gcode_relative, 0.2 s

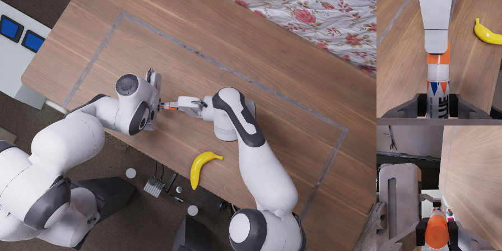R 503 100 155, -37 90 -23, 9 -21 -97, 26. L 477 160 143, 8 -21 -98, -93 -37 0, 26. Camera 328 -49 1390, 11 6 -99, 48 -88 0

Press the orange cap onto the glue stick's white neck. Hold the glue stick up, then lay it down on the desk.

T1 G91 G1 X-2.5 Y4.8 Z-1.6 A0.0 B0.0 C0.0 S0.0
T2 G91 G1 X1.8 Y-2.9 Z0.8 A0.0 B0.0 C0.0 S0.0
